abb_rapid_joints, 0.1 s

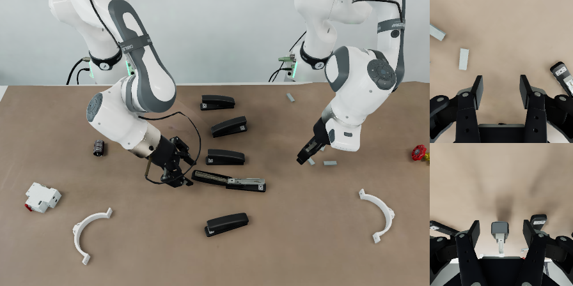R joints 12 19 12 -122 62 147 70, 544 -75 43, 9 61 -79, -99 14 0, 66. L joints -24 4 9 -128 -19 131 -40, 516 256 83, -4 -23 -97, 66 -74 15, 49. Camera 1038 -34 891, -58 3 -81, 3 100 2
T_ROB_R: MoveAbsJ [12.1,18.6,12.1,-122.0,62.4,146.7,69.8], vmax, fine, tool0;
T_ROB_R: g_MoveTo 66.0;
T_ROB_L: MoveAbsJ [-24.2,4.1,8.7,-127.6,-18.6,131.3,-40.4], vmax, fine, tool0;
T_ROB_L: g_MoveTo 48.7;

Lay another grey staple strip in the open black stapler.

T_ROB_R: g_MoveTo 66.2;
T_ROB_L: MoveAbsJ [-25.6,0.9,8.7,-134.8,-5.7,136.6,-38.9], vmax, fine, tool0;
T_ROB_L: g_MoveTo 48.3;
